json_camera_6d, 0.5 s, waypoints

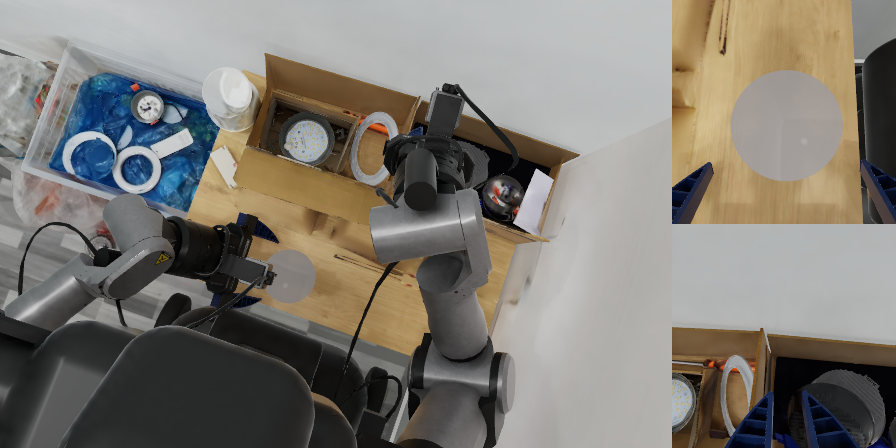R 137 -130 971, 12 -49 86, 97 22 -1, 19. L -131 80 1155, 55 23 80, -29 95 -7, 102. Camera 1199, 1 -7 -100
{"right": {"position": [0.137, -0.130, 0.971], "rotation": [0.188, -0.842, -0.506, 0.975, 0.223, -0.010], "gripper": 0.019}, "left": {"position": [-0.131, 0.080, 1.155], "rotation": [0.780, 0.194, -0.595, -0.291, 0.954, -0.070], "gripper": 0.102}}

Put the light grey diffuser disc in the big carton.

{"right": {"position": [0.199, -0.086, 0.982], "rotation": [0.529, -0.696, -0.485, 0.830, 0.543, 0.125], "gripper": 0.020}, "left": {"position": [-0.131, 0.080, 1.155], "rotation": [0.780, 0.195, -0.595, -0.292, 0.954, -0.070], "gripper": 0.102}}
